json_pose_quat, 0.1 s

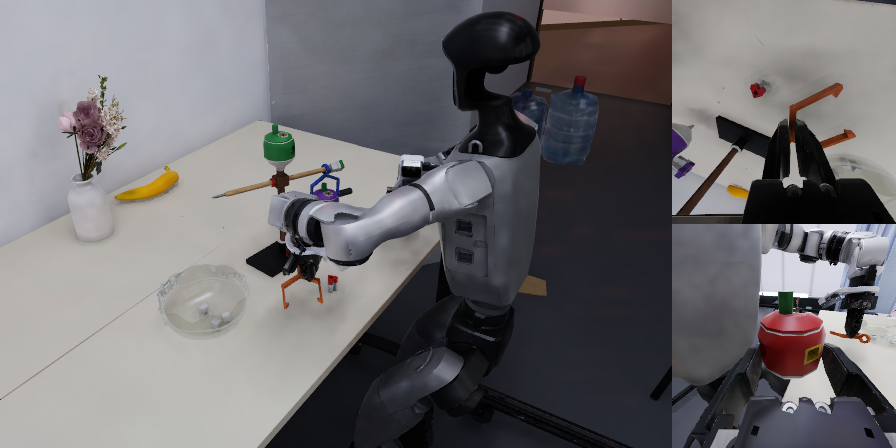R 144 -16 131, -40 92 -2, 92 40 0, 60. L 236 182 71, 8 -26 -96, -17 95 -27, 6. Camera -264 889 718, 46 -72 -52, -84 -54 0
{"right": {"position": [0.144, -0.016, 0.131], "rotation": [0.584, -0.391, -0.598, -0.385], "gripper": 0.060}, "left": {"position": [0.236, 0.182, 0.071], "rotation": [0.031, -0.088, 0.987, -0.132], "gripper": 0.006}}

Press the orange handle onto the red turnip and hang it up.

{"right": {"position": [0.145, -0.016, 0.134], "rotation": [0.588, -0.390, -0.594, -0.387], "gripper": 0.045}, "left": {"position": [0.226, 0.160, 0.096], "rotation": [0.030, -0.038, 0.974, -0.222], "gripper": 0.000}}
